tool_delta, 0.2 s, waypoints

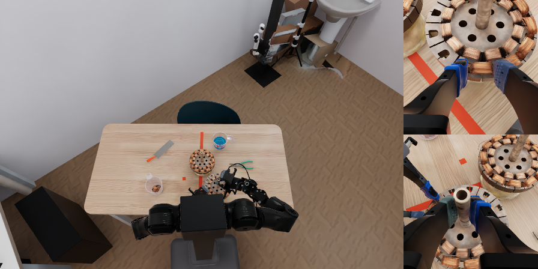R 56 1198 388, -73 58 36, 43 -1 90, 13. L 5 1268 340, 58 58 57, 71 -1 -71, 30. Camera 1370, -2 88 48, 100 2 0

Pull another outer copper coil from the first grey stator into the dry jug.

R491499500500495500487 L498501502501500501501
